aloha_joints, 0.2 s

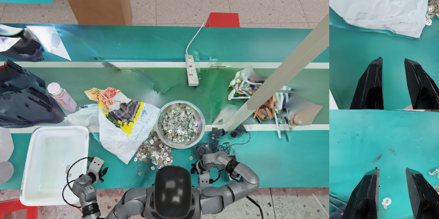R joints -41 -69 57 -22 -28 -45 59, 125 -123 51, -22 24 -95, -4 97 25, 29. L joints 43 47 56 -26 -22 39 -65, 127 323 105, 53 -28 -80, -43 -90 3, 25. Camera 26 46 1149, 37 0 -93, 4 -100 2
[0.756, 0.817, 0.973, -0.450, -0.380, 0.682, -1.132, 0.31, -0.716, -1.206, 0.987, -0.390, -0.491, -0.787, 1.023, 0.37]

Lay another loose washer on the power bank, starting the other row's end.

[0.686, 0.672, 0.697, -0.743, -0.372, 0.841, -0.883, 0.30, -0.805, -0.826, 1.056, -0.483, -0.529, -0.510, 1.352, 0.36]
